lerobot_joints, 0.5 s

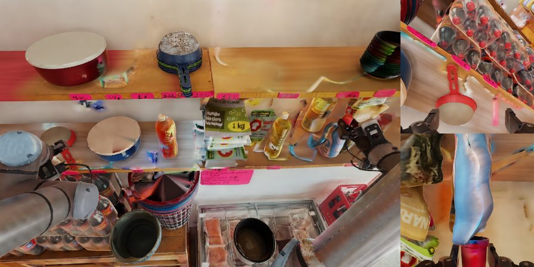R joints 34 -57 128 -229 -36 -17, 589 -560 199, 98 0 -21, 0 100 0, 40. L joints 84 -88 137 -169 -62 -38, 498 507 150, 49 42 -76, -64 77 0, 87. Camera 49 7 744, 67 -3 -74, -4 -100 1
{"right_j1.pos": 33.9, "right_j2.pos": -57.5, "right_j3.pos": 128.3, "right_j4.pos": -229.0, "right_j5.pos": -35.6, "right_j6.pos": -17.4, "right_grip.pos": 46, "left_j1.pos": 83.6, "left_j2.pos": -88.3, "left_j3.pos": 137.5, "left_j4.pos": -168.6, "left_j5.pos": -62.4, "left_j6.pos": -38.4, "left_grip.pos": 100}

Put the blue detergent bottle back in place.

{"right_j1.pos": 33.7, "right_j2.pos": -59.8, "right_j3.pos": 128.6, "right_j4.pos": -227.0, "right_j5.pos": -35.3, "right_j6.pos": -17.1, "right_grip.pos": 1, "left_j1.pos": 83.6, "left_j2.pos": -88.3, "left_j3.pos": 137.5, "left_j4.pos": -168.6, "left_j5.pos": -62.4, "left_j6.pos": -38.4, "left_grip.pos": 100}
